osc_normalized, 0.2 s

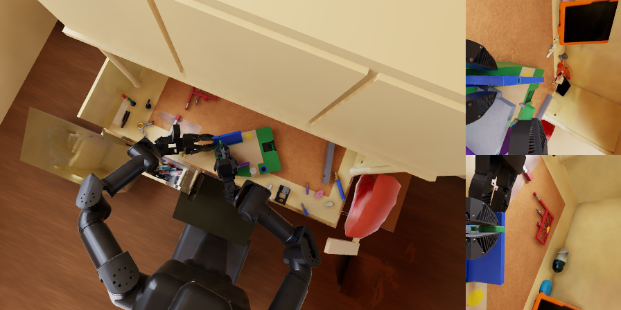R 535 145 137, 70 51 -50, 59 -81 1, 9. L 552 195 66, 48 -85 -24, -76 -53 37, 29. Camera 413 46 1126, 11 4 -99, 38 -93 0

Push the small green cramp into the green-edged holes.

[0.000, 0.000, 0.000, 0.000, 0.000, 0.000, 1.00, 0.008, -0.016, -0.007, 0.000, 0.000, 0.000, 0.37]
